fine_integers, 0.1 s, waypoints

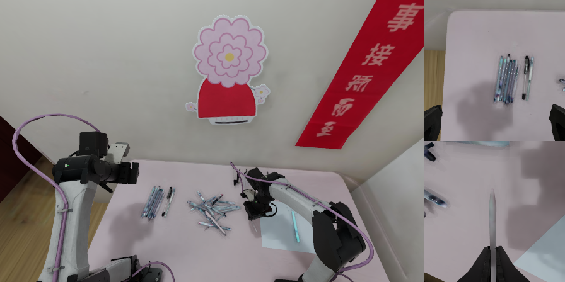R 239 -129 76, -21 17 -96, 38 -89 -24, 3. L 276 361 312, 48 3 -88, 4 -100 -1, 90. Camera -45 42 896, 65 3 -76, 7 -100 3
23924,-12877,7644,-28570,-6068,2615,338,27620,36124,31183,-30245,-500,-7755,8960

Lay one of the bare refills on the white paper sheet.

24461,-19001,8333,-29825,-3986,1789,81,27618,36120,31182,-30250,-503,-7755,8960
